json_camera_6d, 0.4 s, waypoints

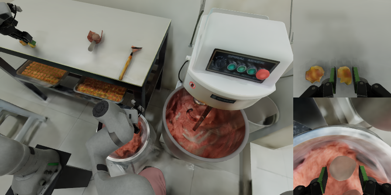R -76 165 803, 26 36 89, 73 53 -43, 62. L -646 -310 782, 11 16 98, 96 22 -14, 34. Camera 1353, 0 -52 -85
{"right": {"position": [-0.076, 0.165, 0.803], "rotation": [0.626, -0.769, 0.131, 0.735, 0.526, -0.428], "gripper": 0.062}, "left": {"position": [-0.646, -0.310, 0.782], "rotation": [0.241, -0.962, 0.130, 0.965, 0.223, -0.142], "gripper": 0.034}}

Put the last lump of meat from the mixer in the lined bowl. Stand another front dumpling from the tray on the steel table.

{"right": {"position": [-0.075, 0.153, 0.784], "rotation": [0.629, -0.765, 0.135, 0.733, 0.527, -0.430], "gripper": 0.065}, "left": {"position": [-0.647, -0.322, 0.753], "rotation": [0.243, -0.961, 0.130, 0.965, 0.225, -0.135], "gripper": 0.038}}
